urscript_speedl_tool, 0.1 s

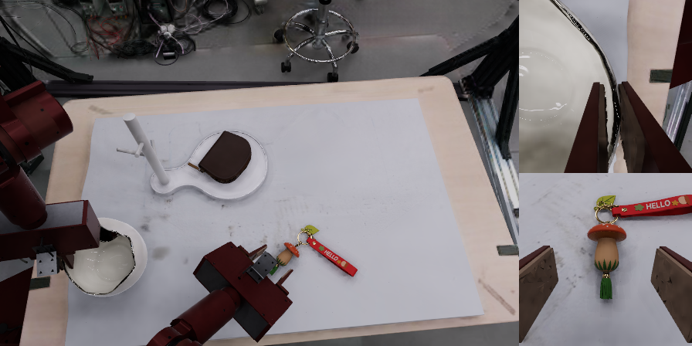R 28 669 135, 49 71 51, 72 0 -70, 56. L -326 626 132, -9 97 -21, -97 -13 -19, 6. Camera 736, 0 90 43, 100 -1 0

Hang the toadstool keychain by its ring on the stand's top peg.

speedl(in_tool([0.014, -0.012, -0.007, 0.03, 0.00, 0.00]), a=5) # right
rq_move(64) # right
speedl(in_tool([0.000, 0.000, 0.000, 0.00, 0.00, 0.00]), a=5) # left
rq_move(255) # left
